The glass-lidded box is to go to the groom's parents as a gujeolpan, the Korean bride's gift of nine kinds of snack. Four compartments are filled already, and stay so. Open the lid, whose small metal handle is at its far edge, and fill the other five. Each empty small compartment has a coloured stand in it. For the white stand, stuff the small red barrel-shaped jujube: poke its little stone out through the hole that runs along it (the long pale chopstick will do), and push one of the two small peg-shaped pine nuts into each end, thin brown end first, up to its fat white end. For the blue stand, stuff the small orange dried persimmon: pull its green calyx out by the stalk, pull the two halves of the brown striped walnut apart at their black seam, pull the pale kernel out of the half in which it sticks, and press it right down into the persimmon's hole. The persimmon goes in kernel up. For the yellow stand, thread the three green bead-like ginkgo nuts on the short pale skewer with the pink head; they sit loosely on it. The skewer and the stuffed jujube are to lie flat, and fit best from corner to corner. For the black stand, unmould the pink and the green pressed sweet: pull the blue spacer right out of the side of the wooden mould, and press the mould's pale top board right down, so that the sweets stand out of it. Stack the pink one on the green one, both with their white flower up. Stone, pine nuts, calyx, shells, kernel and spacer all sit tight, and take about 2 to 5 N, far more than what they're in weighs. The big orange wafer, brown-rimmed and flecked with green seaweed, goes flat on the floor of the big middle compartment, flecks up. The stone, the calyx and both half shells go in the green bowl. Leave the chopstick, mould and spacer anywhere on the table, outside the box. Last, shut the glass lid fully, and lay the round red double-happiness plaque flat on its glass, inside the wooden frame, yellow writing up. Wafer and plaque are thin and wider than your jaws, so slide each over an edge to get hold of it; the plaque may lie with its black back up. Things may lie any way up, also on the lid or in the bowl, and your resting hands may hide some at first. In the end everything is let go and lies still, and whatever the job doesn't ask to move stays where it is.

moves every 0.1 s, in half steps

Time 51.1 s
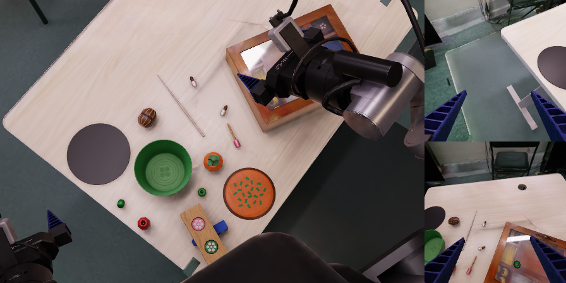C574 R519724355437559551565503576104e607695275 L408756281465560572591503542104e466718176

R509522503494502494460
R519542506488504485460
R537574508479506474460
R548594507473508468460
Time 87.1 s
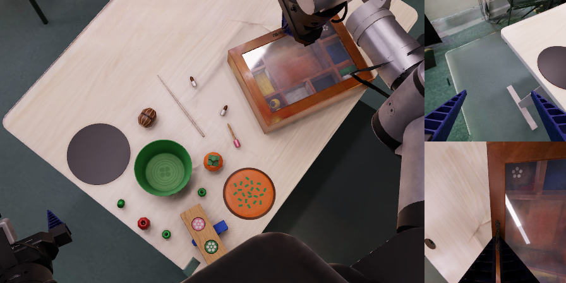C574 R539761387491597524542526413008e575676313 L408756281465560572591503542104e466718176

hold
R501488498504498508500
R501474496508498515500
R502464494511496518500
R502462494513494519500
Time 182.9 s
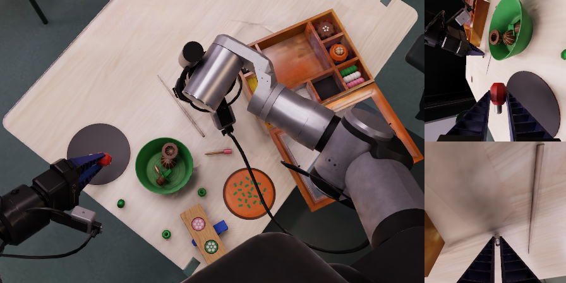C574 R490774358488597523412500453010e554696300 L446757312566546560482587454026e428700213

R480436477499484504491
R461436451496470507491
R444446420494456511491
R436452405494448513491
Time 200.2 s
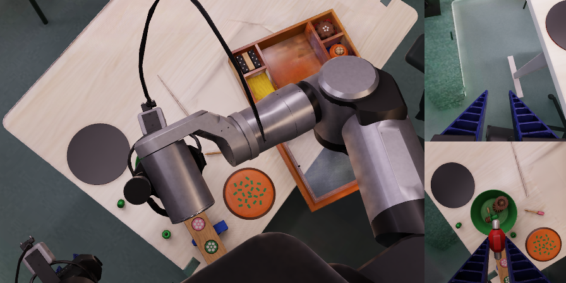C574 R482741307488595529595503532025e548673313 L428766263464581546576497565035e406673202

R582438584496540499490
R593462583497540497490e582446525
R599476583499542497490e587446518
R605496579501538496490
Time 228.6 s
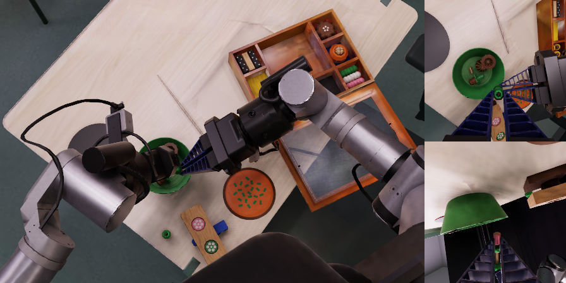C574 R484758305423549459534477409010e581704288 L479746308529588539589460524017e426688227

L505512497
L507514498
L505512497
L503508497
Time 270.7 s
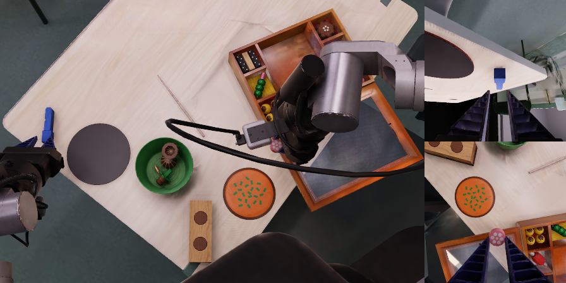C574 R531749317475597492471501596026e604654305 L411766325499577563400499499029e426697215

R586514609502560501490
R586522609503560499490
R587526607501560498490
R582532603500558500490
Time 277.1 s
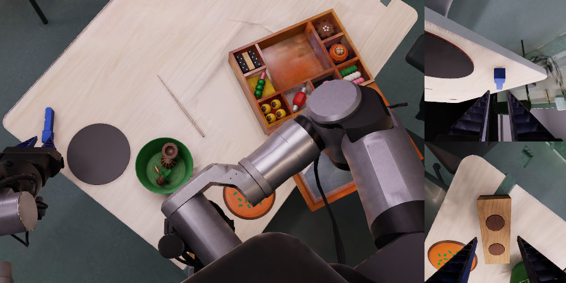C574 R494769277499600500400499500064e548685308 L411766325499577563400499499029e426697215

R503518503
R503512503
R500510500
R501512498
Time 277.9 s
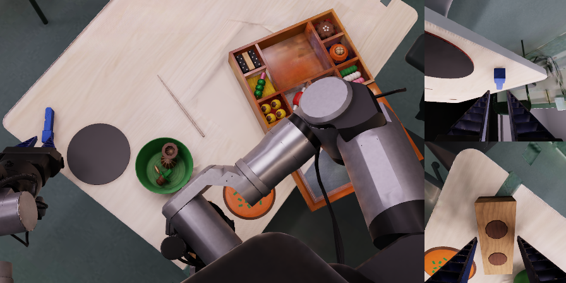C574 R494774277499600500400499500058e546682309 L411766325499577563400499499029e426697215

R500502500500500500460
R501500498500500500460
R501500498500500500460
R501500498500500500460
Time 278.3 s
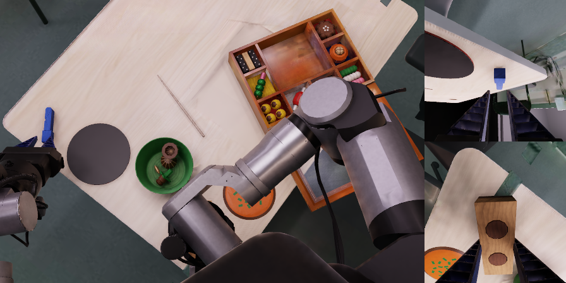C574 R494774277499600500400499500046e546682309 L411766325499577563400499499029e426697215

R501500498500498500460
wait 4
R500476500
R500450500
R510442528502514501490
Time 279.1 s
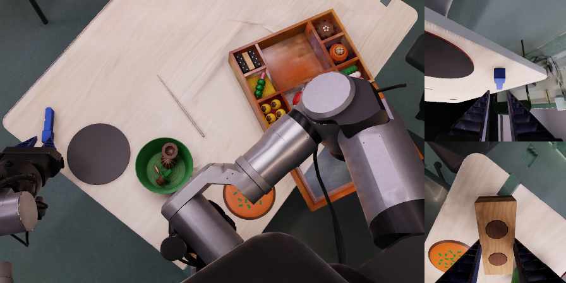C574 R495768278500600500400500501046e548679311 L411766325499577563400499499029e426697215

R525448551501524503490
R539466578500538500490
R545480593499548502490
R543492599500554500490
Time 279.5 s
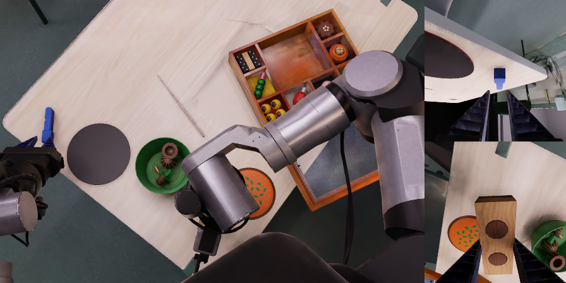C574 R504762293500600500404500529046e559673315 L411766325499577563400499499029e426697215

R539496593500556500490
R528498587501556503490
R524502582502554501490
R513506574500554500490
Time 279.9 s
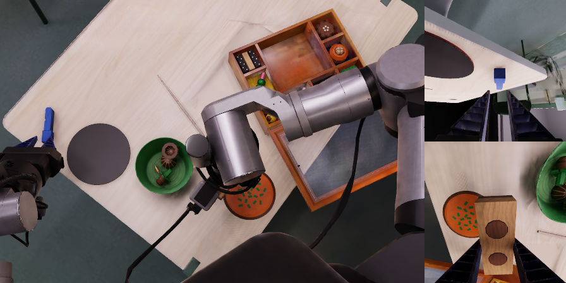C574 R509762310500600501422500563046e568671316 L411766325499577563400499499029e426697215

R507508570500556500490
R500514559500552500490
R492522550499548502490
R493532527499530502490
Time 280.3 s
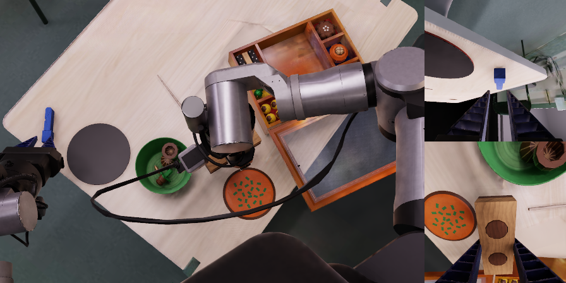C574 R509766320500600500448500585046e567673315 L411766325499577563400499499029e426697215

R498536512500512500490
R499532502
R501522504e499522491
R501518504e501518492
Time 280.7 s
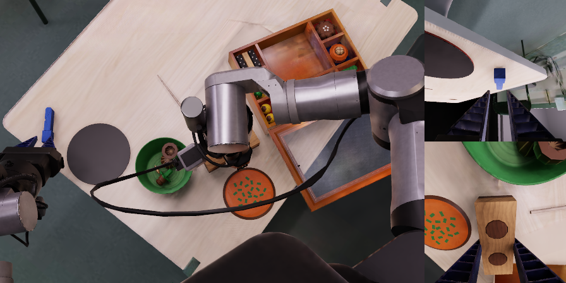C574 R509772321500600500450500587046e566676314 L411766325499577563400499499029e426697215

R499518502
R499510504502500501517
R501504503500500500517
R499500502500500500516
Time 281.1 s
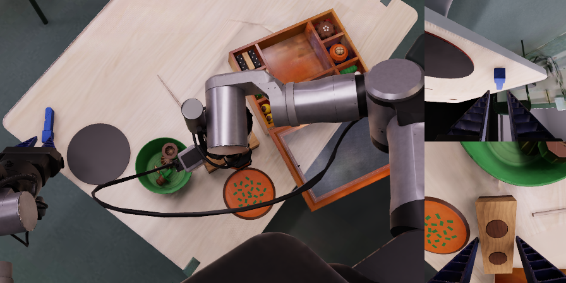C574 R509774321500600500450500586061e566678313 L411766325499577563400499499029e426697215

hold
hold
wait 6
R499478502
R499456502
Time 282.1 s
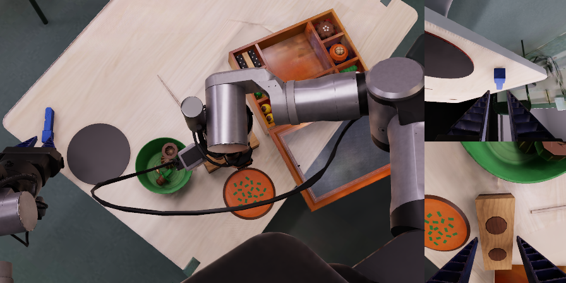C574 R509772322501600500450500587063e566677313 L411766325499577563400499499029e426697215

R508446494499502502478
R520448483500502500478
R542470470498504499487
R552492458
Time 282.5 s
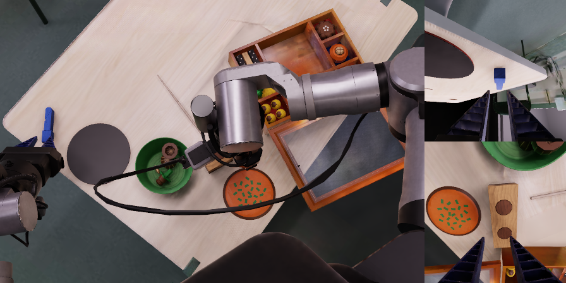C574 R515763319500600501453499588041e573671315 L411766325499577563400499499029e426697215

R564506454498504499500
R540504467
R535510470498502499500
R537514470
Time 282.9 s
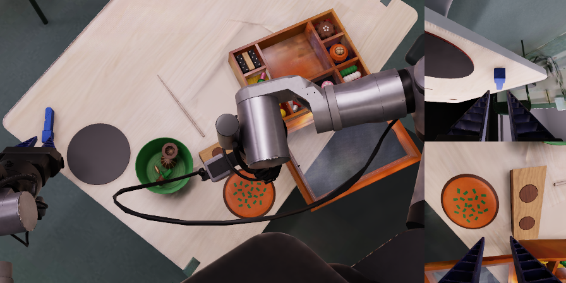C574 R524764313500600501455499590041e581671313 L411766325499577563400499499029e426697215

R544518468498502499500
R534514473e532508485
R526512477e527508488
R521510482500502500500
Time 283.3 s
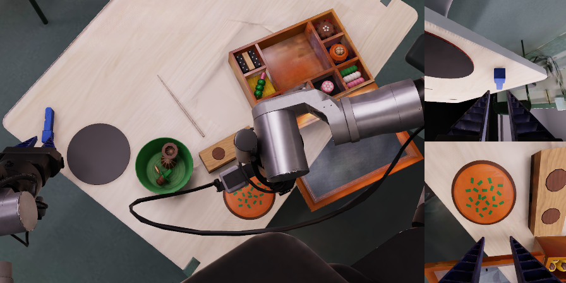C574 R530767309500600501457500590041e586671311 L411766325499577563400499499029e426697215

R517508487
R515508486
R510508489
R510508489
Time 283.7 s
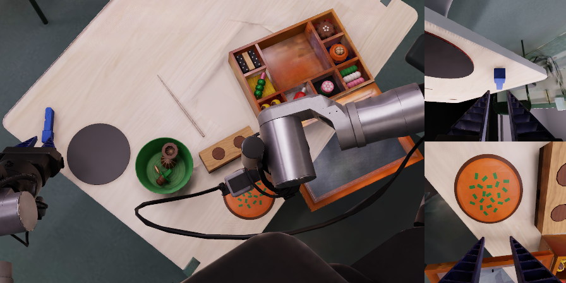C574 R532768307500600501457499590041e588672310 L411766325499577563400499499029e426697215

R510506489
R512506489497502501500
R509506490
R506504494
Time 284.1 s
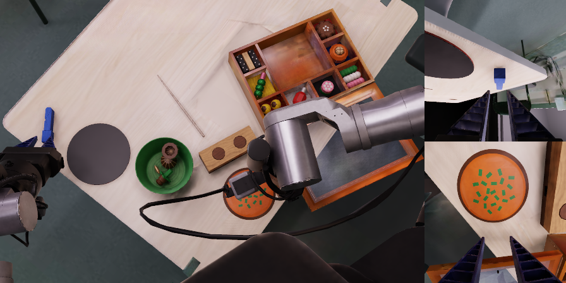C574 R534769306500600500458500591041e590672310 L411766325499577563400499499029e426697215

R501502496
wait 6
R499512497
R497522495503498499500
R497524495
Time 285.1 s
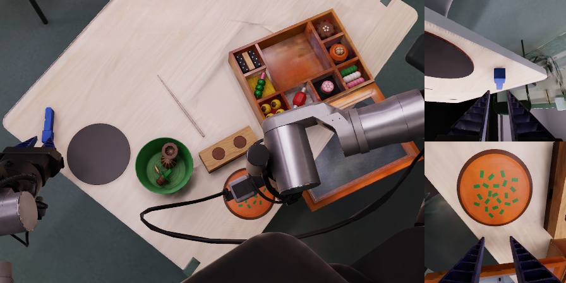C574 R534771305500600501457499590041e589673309 L411766325499577563400499499029e426697215

R499518496
R500514500
R499514502
R499514502
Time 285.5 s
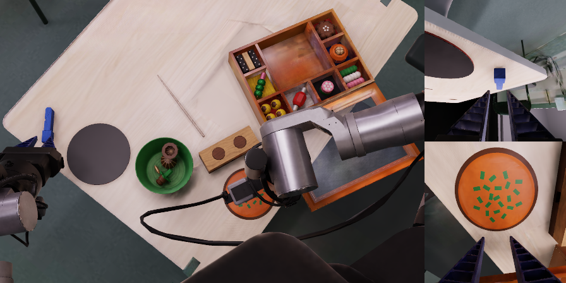C574 R533775304500600501457499590041e588675309 L411766325499577563400499499029e426697215

R500510500
R500510500
R499512502
R499508502
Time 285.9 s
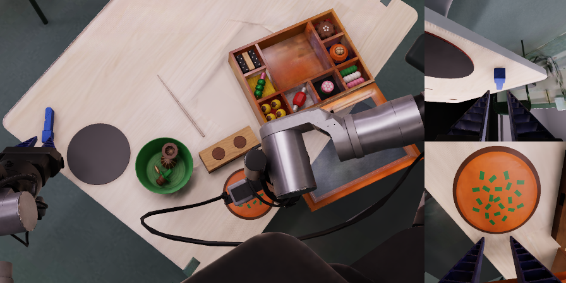C574 R533776304500600501457499590042e588676308 L411766325499577563400499499029e426697215

R499506502
R499506502
R499506502
R499506502
R499506502
R499506502
R499506502
R499506502
R499506502
R499506502
R499506502
R499506502
R496502499
R492498497
R484500492
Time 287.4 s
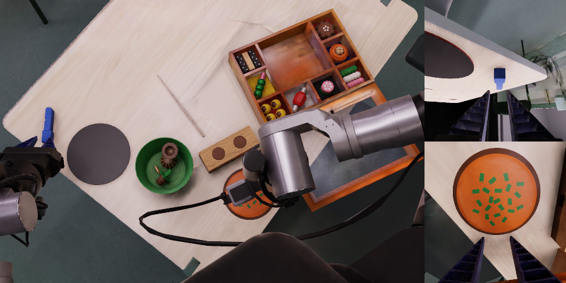C574 R533776304500600501457499590042e587677309 L411766325499577563400499499029e426697215

R476500490
R466500487
R459500484
R456500481
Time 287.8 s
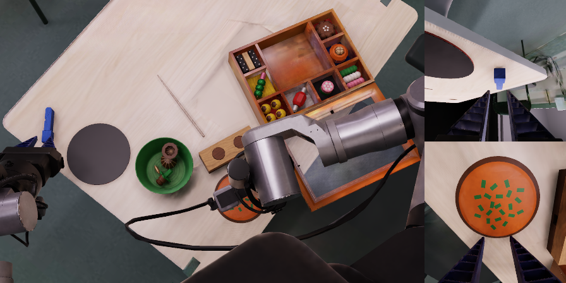C574 R526776301500600501457499590042e581680309 L411766325499577563400499499029e426697215

R456502481
R456502479
R456502479
R457504477
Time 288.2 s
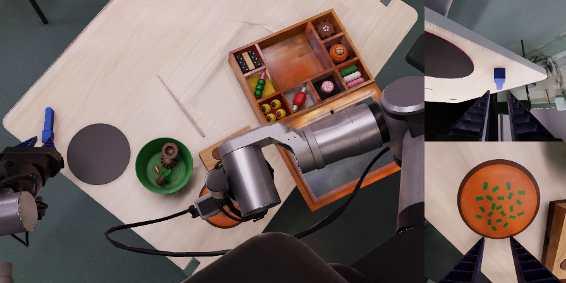C574 R517776297500600502457499590042e574684309 L411766325499577563400499499029e426697215

R457504477
R500500500
R500500500
R499506497
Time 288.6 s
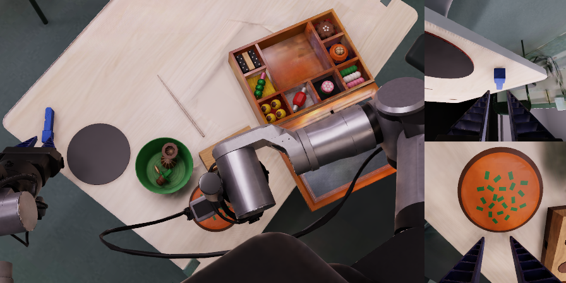C574 R516775297501600501457499590041e572685309 L411766325499577563400499499029e426697215

R504504501
R505500504
hold
R492500497
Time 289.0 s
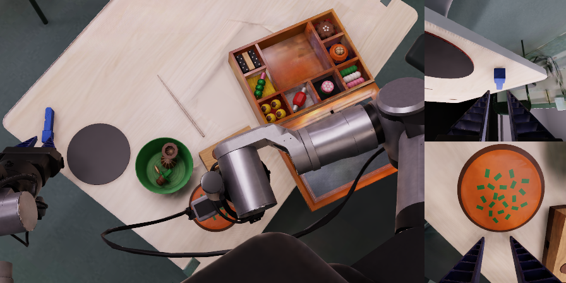C574 R516776297500600501457499590041e572685309 L411766325499577563400499499029e426697215

R485502495
R479502493
R478502495
R477502492
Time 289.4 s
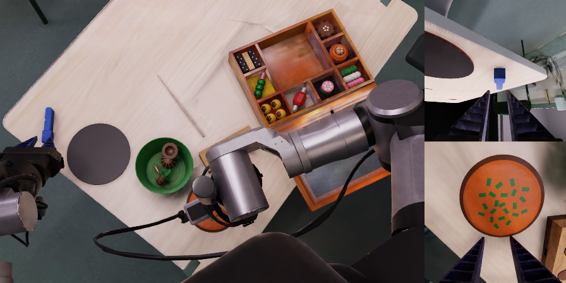C574 R513776295500600501457499590041e569686308 L411766325499577563400499499029e426697215

R478502491
R476502490
R476502490
R478502489
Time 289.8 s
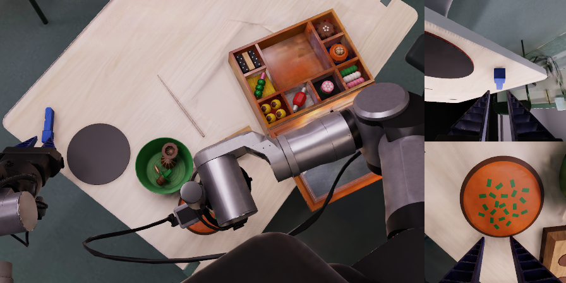C574 R508776293500600501457499590041e564688308 L411766325499577563400499499029e426697215

R478502489
R478502489
R477502486
R477504486
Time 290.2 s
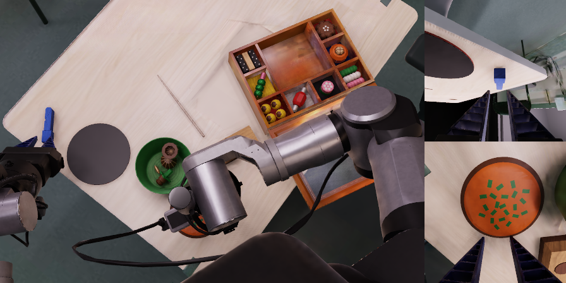C574 R504776291500600501457499590041e560689307 L411766325499577563400499499029e426697215

R477504486
R479504487
R479504487
R479504487499502497500
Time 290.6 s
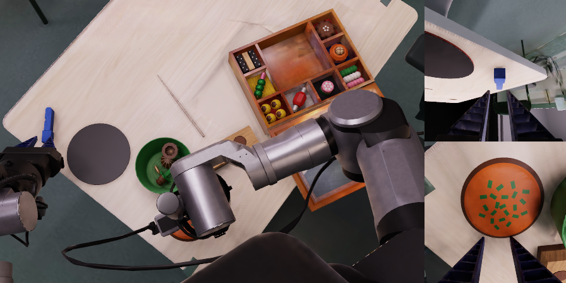C574 R500776290500600502457499590041e556690306 L411766325499577563400499499029e426697215

R477504486
R478504484
R500500500500500500500
R500500500
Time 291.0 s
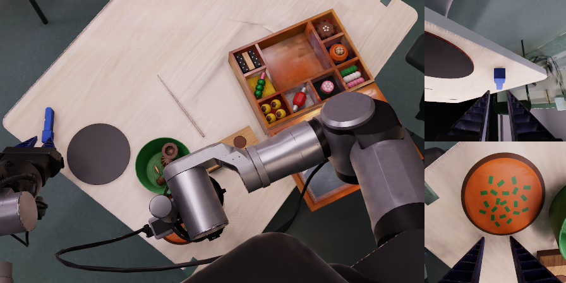C574 R498775289501600502457499590041e553690305 L411766325499577563400499499029e426697215

R506502502
R493502496
R499500504
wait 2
R492500499 L509502490500498494500
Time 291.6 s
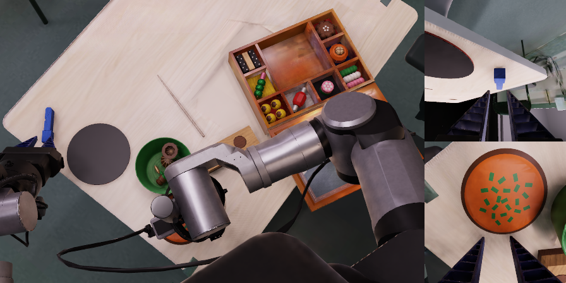C574 R498776288501600502457499590041e553691305 L412766325499577563400500499029e426697214

R485500495 L517502480501498485500
R482500492 L525506462499498477507
R484500492 L530508453499496472507
R484500492 L540510442497496465505
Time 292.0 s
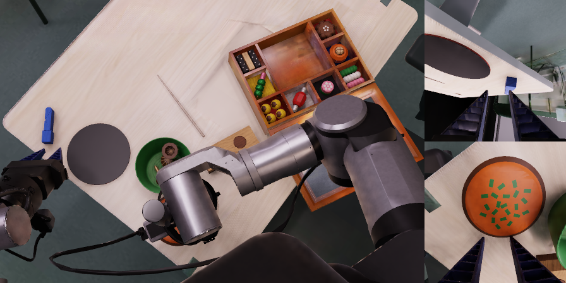C574 R494776287501600502457499590041e550691304 L418767317512577563402518497035e425699208

R484500492498502499500 L546510437498498461500
R482502492 L543510434499498460500
R482502490 L545512435497496459500
R482502490 L545510435497496459500
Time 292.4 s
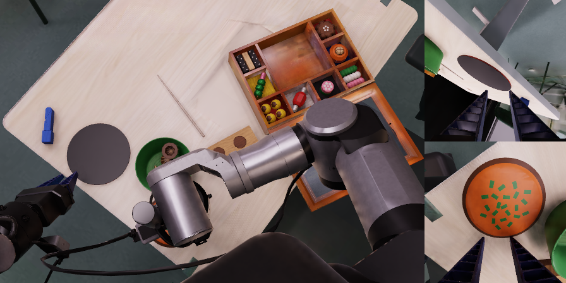C574 R491776286501600502458499591041e547691303 L428769305533571563411546495036e425702198

R483502488 L545510435497496459500e523524455
R483502488 L543512434497496459500e526526458
R483502488e480494498 L547510435499494460500
R483502488e479492499 L545512435497494459500
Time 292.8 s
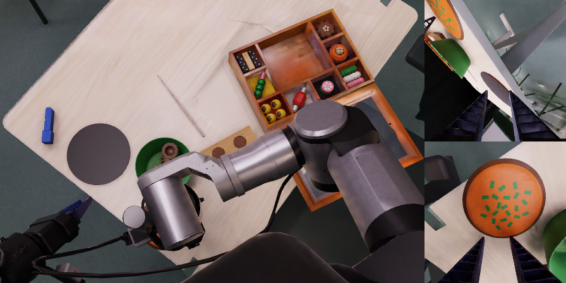C574 R487775284501600502458499591041e543691302 L437770292551559563429570492036e430707190

R483504488 L547512433497496459500
R489498490 L547512435497496459500
R494494494 L547514435497496459500
R499472497 L547512435497496457500
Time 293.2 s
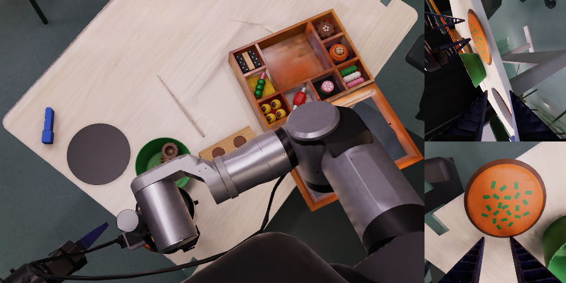C574 R486774283501600501458499591041e542690302 L447771279565543563453588489036e434710185

R502450501 L545512435497496457500
R535450526 L541512440495496463500
R570462549 L537510447496496467500
R575492548 L528508461498496474500
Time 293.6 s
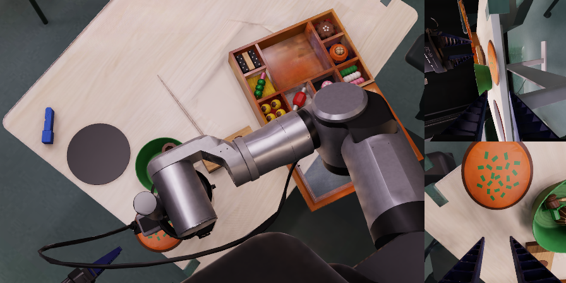C574 R495767290501600502458499591041e549686308 L455773267572526564476596487036e438712184

R560514530e563482521 L521508469496498480500
R532514513e532488511 L511504485499498489500
R512504502 L504500499
R499498496 L501498503
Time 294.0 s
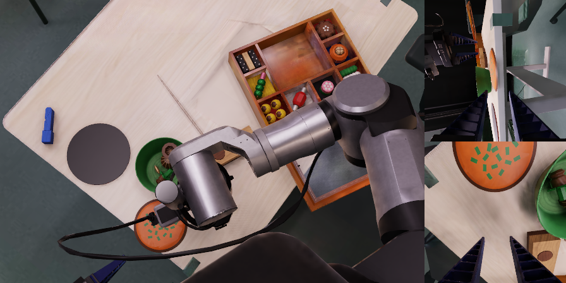C574 R500768293501600501458499591041e556684310 L457774264573522565483598486036e440712184

hold
hold
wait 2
R505500504 L505494504489510503500
R508500507 L509492505475518504500
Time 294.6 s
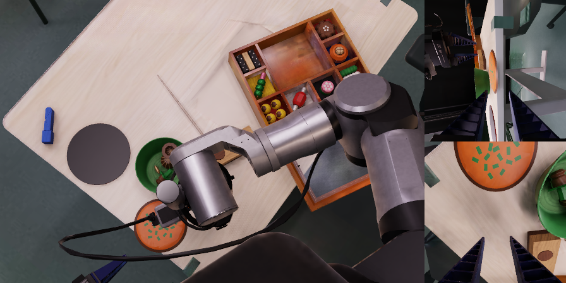C574 R501768293501600501458499591041e557684310 L458774264576526560483596480036e438711182

R514500509 L510486508468512521500
R518500510 L516484508462506534500
R522500511 L526478504470488541500
R520500511 L527474509484474543500
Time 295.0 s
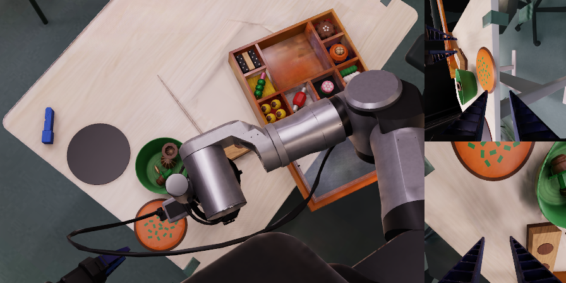C574 R505768295501600501458499591041e560682311 L459772267562558553463581455036e434706170

R516502509 L528480499492472531500
R513502506 L522478503501476523500
R508500503 L513490500500486513500
L511494499
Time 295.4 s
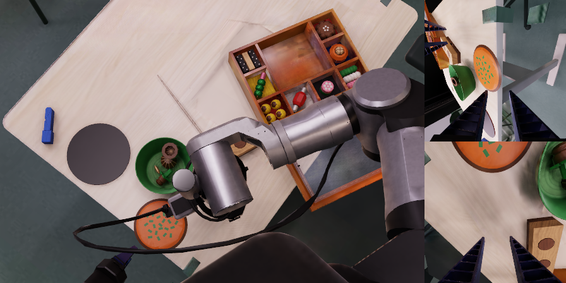C574 R507768297501600501458499591041e563682311 L461770267545567559459575448036e437704160

L504498499
hold
hold
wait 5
R482502486498510506500
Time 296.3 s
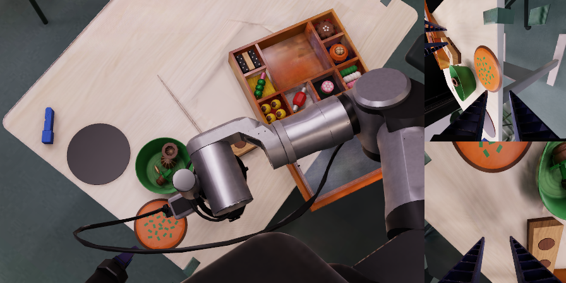C574 R506768296500600501459499591041e562682311 L462769267545567559459575448036e437704160

R463502471498520512500
R439504450496530518500
R424504437495538522500
R432504444494534519500
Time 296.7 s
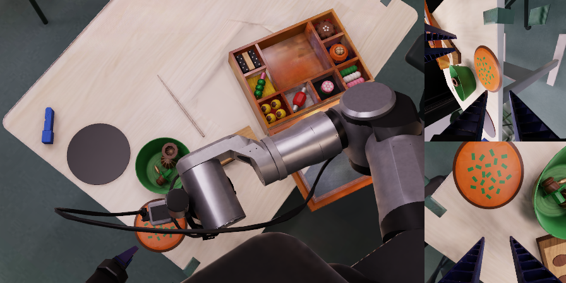C574 R494769286488599500482498598041e559688308 L462769267545567559459575448036e437704160

R449504456493526515500
R475502479497514508500
R494502494
hold
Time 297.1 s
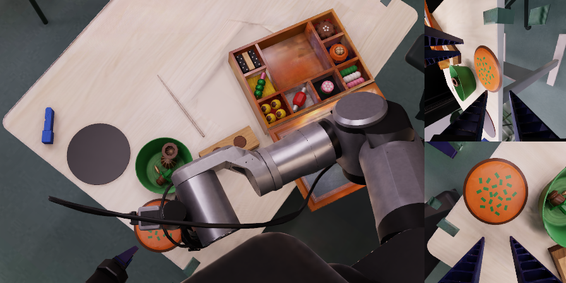C574 R489769282483599499490499600041e557691305 L462769267545567559459575448036e437704160

hold
R497512501
R496522501500498500500
R497524501
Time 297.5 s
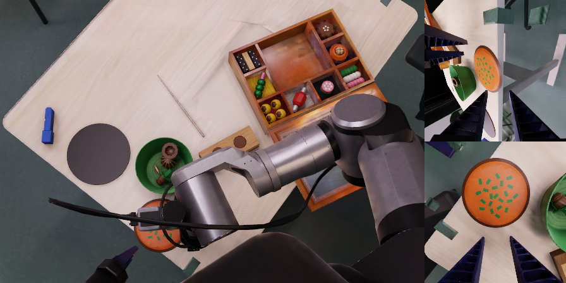C574 R489772282483598499489500599041e557692305 L462769267545567559459575448036e437704160

R497520501501498498500
R497516501
R499514502
R501514503
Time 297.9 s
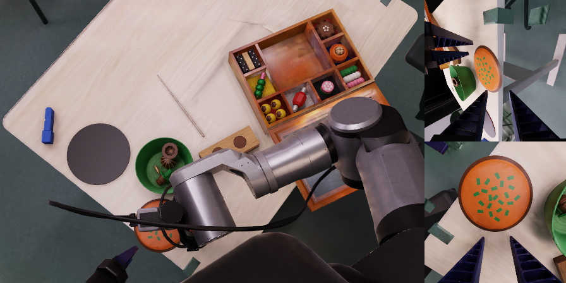C574 R488774283483599499489499599041e556693304 L462769267545567559459575448036e437704160

R502510501
R500510500
R500512500
R500510500
